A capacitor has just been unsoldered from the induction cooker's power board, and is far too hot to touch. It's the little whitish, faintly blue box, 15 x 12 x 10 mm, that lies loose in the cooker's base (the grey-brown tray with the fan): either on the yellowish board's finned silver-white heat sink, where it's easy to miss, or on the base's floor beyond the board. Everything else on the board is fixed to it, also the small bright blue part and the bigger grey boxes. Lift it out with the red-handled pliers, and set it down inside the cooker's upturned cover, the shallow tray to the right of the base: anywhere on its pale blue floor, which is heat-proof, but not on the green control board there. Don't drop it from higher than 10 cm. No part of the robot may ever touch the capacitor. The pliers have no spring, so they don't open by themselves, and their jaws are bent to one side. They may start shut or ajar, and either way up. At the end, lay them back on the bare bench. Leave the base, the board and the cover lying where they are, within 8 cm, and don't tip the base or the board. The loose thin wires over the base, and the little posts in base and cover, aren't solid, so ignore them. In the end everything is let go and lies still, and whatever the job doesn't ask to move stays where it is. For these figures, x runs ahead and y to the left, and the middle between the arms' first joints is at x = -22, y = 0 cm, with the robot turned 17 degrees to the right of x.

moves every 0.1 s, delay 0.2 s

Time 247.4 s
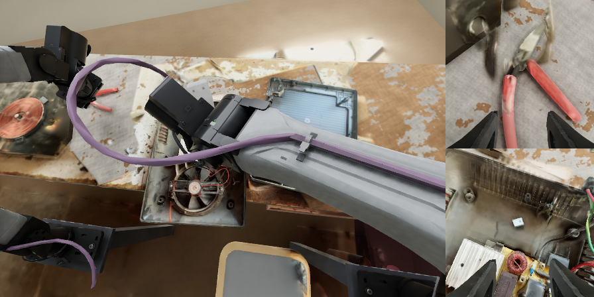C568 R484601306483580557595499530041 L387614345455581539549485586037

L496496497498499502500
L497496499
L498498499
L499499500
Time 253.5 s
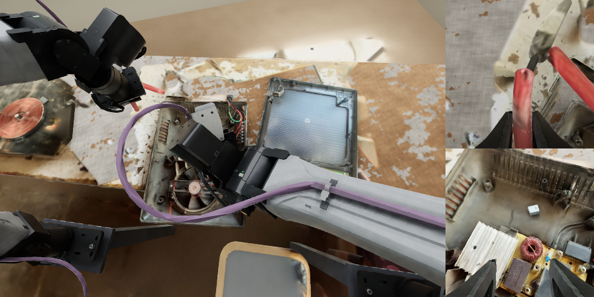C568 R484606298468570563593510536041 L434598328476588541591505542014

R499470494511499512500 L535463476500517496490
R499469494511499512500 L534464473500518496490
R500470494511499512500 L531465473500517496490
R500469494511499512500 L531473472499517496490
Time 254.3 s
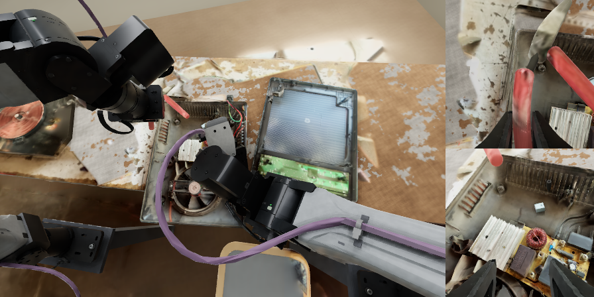C568 R487604291457558569589518541041 L454592310490591540599509505014

R500472497508500510500 L516496485501509495490
R500474498507500508500 L515494489502507494490
R500475499507500507500 L515491492502506493490
R499476499507500507500 L514489494502505493490
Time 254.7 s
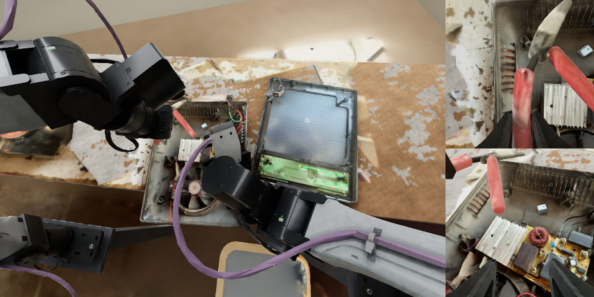C568 R488602289453553571588521543041 L458596303492593537599512493014

R500477498506500506500 L513488495502505493490
R500478498506500506500 L513488494502505493490
R500477498505501506500 L513488494502505493490
R500478498505501506500 L513488494502505493490
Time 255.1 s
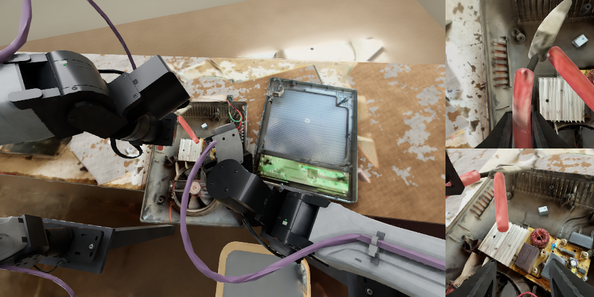C568 R488601289451550571587523544041 L460598301494593537599511488014

R500478499505501505500 L512486496502503493490
R500479500505501505500 L510484498502502493490
R500480500504501504500 L509483499502502493490
R500480500504501504500 L508483500502502493490
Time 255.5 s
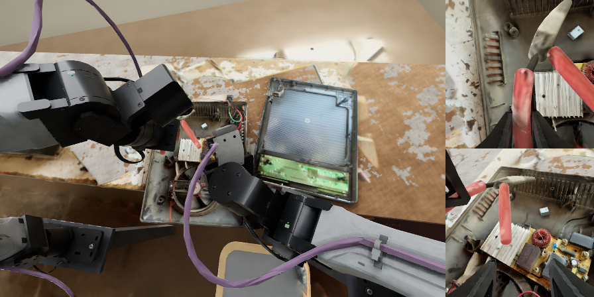C568 R488601288450549572587523544041 L461599299495593536598511485014

R500480500504501504500 L508483500502501493490
R500483500504500504500 L508483500502501493490
R500490500503500502500 L507485500502501494490
R500498500 L506489500502501496490
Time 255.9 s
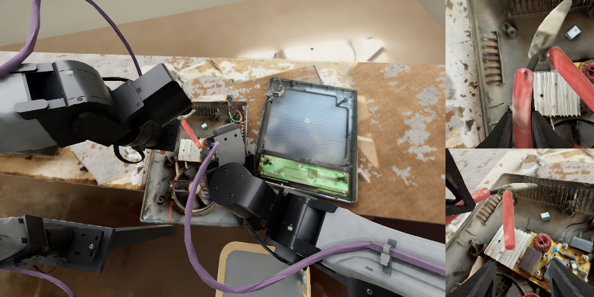C568 R488597288450546573586525544041 L462599299496593537598510485014

L505494501
L504497501
L503497502
R500502500 L502498502
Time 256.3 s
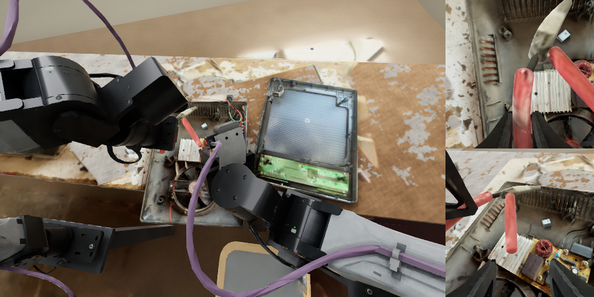C568 R488595288449543574586525544041 L463596298500593538598507484014

L502498502
hold
R500502500
hold
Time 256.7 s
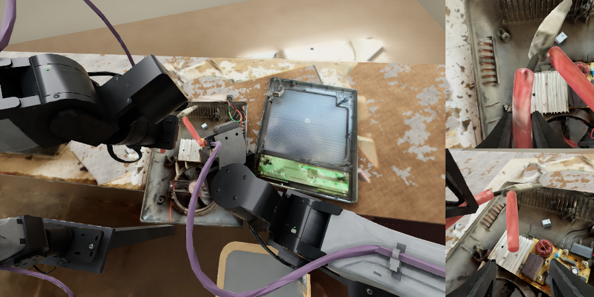C568 R488595288449543574586525545041 L463595299501592538599506484014

L499502500
L499502500
L499502500
L499502500
L499502500
L499502500
L499502500
L499502500
L499502500
L499502500
R494503506 L499502500
R487503511500499500500 L499502500
R481505517 L499502500
R477501519 L499502500
R481498520502499502500 L499502500
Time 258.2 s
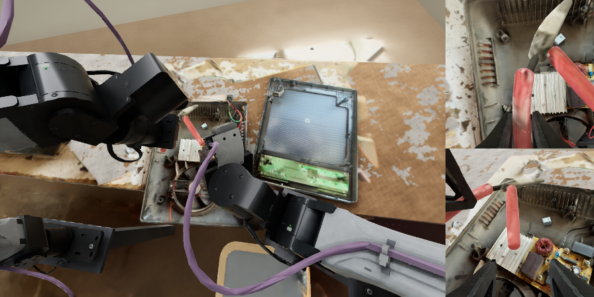C568 R486597289449545574586524545041 L464595299501592539599505484014

R486498519 L499502500
R488498516
R489497515
R489496513
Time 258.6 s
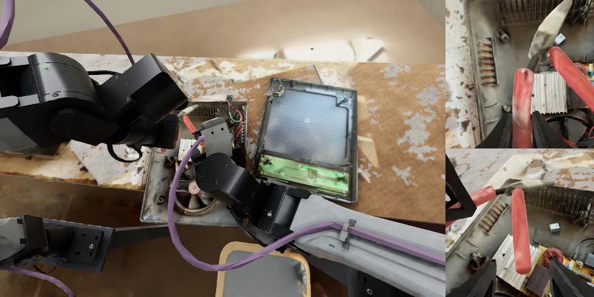C568 R482600293449545573586523546041 L464595299501592539599506484014

R490494512501499503500
R491495512501499503495
R491495513501500503495
R491496512501500502494
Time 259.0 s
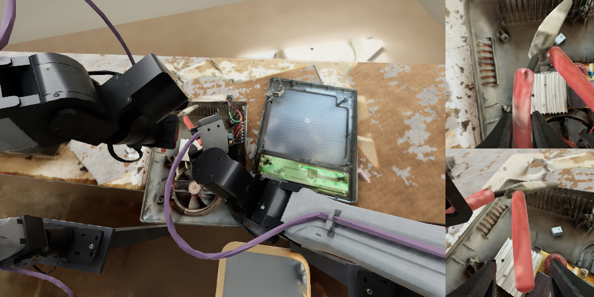C568 R480601295449545573586523546040 L464595299501592539599506484014

R492495510
R494494508501500502493
R495494507501500502495
R496495507
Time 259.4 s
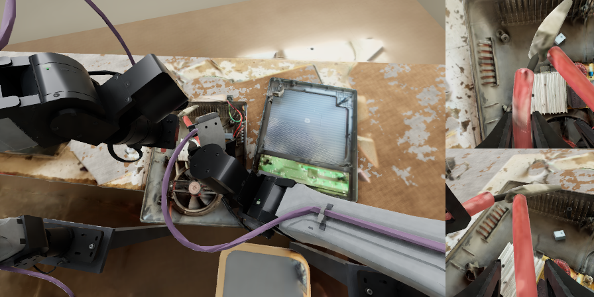C568 R479602297448544573586523546032 L464595299501592539599506484014

R496495507
R496495507
R497495506
R498496503500500501473
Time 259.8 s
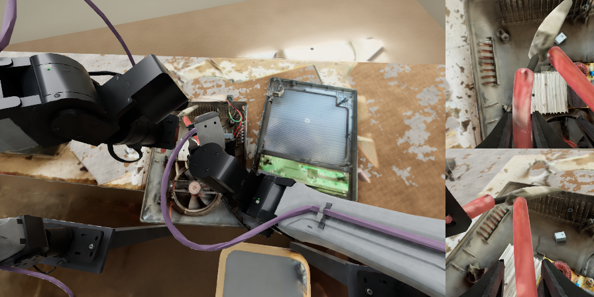C568 R478601297448544573585523546028 L463595299501592538599506484014

R498498501500500501473
R499499500500500501488
R499499500500500501487
R499499500500500501487
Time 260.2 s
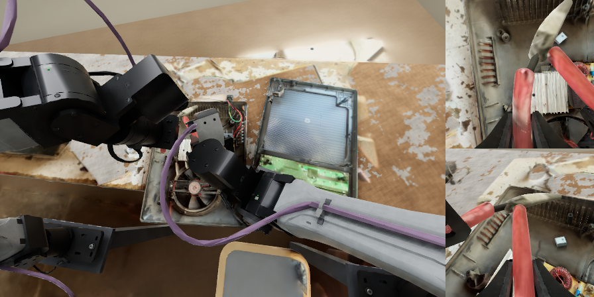C568 R478601299448543574585524546014 L463595299501592538599506484014

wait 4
L498499501499504498490
L495499503498509498490
L492498504496516496490
R499496500 L489495506495521495490
R499494500 L487493508494524494490
R499494500 L488494509494526494490
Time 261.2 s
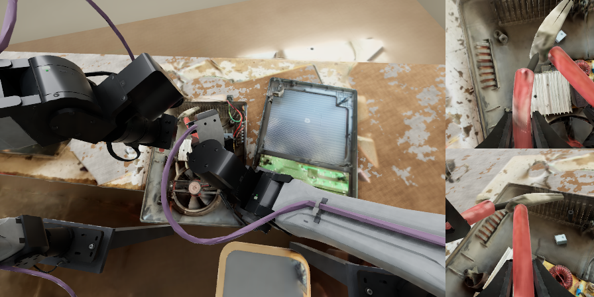C568 R478602299448544573585524546014 L463597300504593537597505478014

R500495500 L489495510494526494490
R501495500 L489495510494526494490
R501495501 L490496510494526494490
R500496500 L490496510494526494490
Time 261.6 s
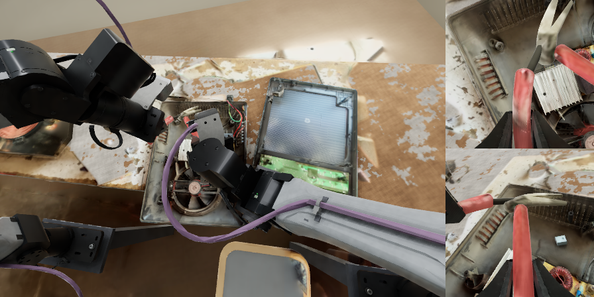C568 R478602299448544573585525546014 L459596304517595528588498453014

R500496500 L493496506496519495490
R501496500 L497496502497512496490
R501496500 L500496499498506498517
R502497501 L501496499498504498517
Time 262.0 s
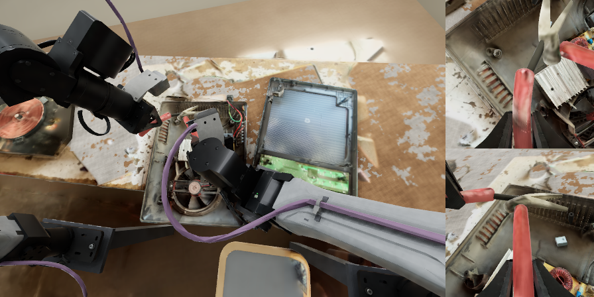C568 R478602299447544573585524547014 L456596307527594519576491436014

R502497501 L501496499498503499515
R501496500 L501496499498502498500
R500496500 L501497499
R500497500 L501499497
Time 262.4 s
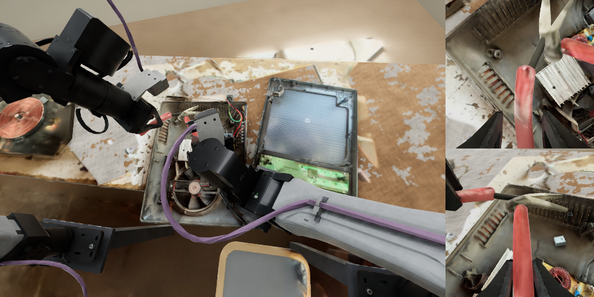C568 R478602299448544573586523546014 L455596308527594518574491433030

R500497500499500502490 L500491496497501500511
R500497500498501503490 L498482496497501502511
R500498500495502508490 L494474495503499501513
R500500501491503512490 L490473492509497500508
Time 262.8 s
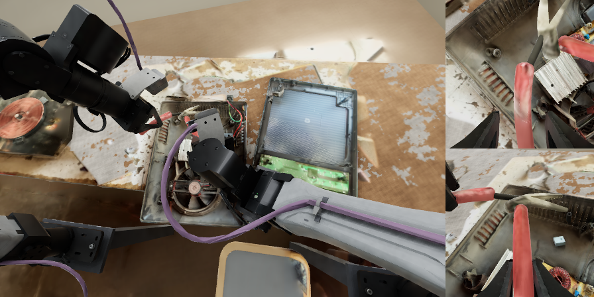C568 R478601299448544574586524546014 L455594307528595516573490433038

R500501501489504515490 L488478488515496499500
R499502500488504516490 L489478488521495497500
R500502501487504517490 L495481493524497495500
R501502502487504518490 L499483501526498493500
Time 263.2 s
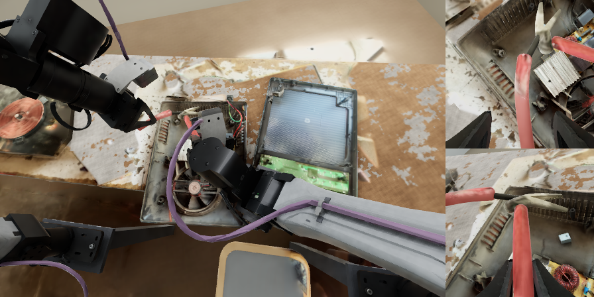C568 R478601299447544573585534541014 L453587306529593521574493433048

R501502502487504519490 L503485510527500491500
R501502502486504519490 L507486515528503490500
R500501502486504520490 L513487521527506488500
R500500502486504520490 L517487524527509487500
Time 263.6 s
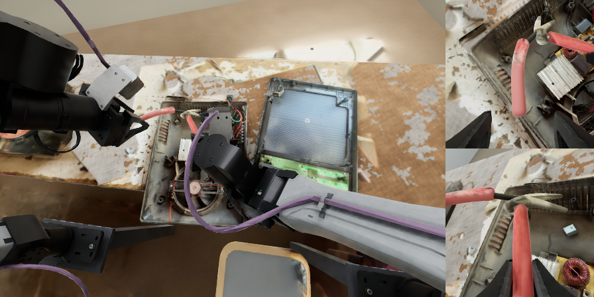C568 R478601300445544571580553529014 L451584302534585541573504431048

R500500502487504519490 L521488527524511486500
R500500502489504517490 L522488526521512485500
R500500501491503515490 L521485524519511485500
R500500501492502513490 L521488519516510486500
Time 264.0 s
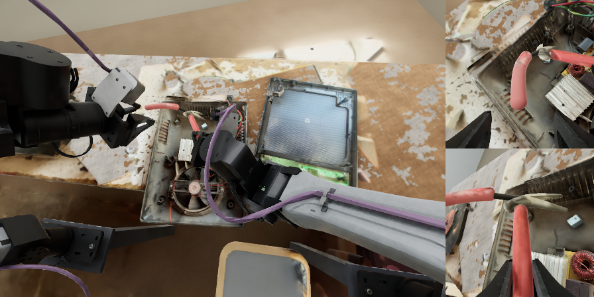C568 R478602300442543569572567518014 L453585306543574552568512427048

R500501501494501510490 L519491514512509488500
R501501501495500509490 L516493512510508490500
R501501501496500507490 L513493510509507490500
R501502501496500507490 L512495509508506491500
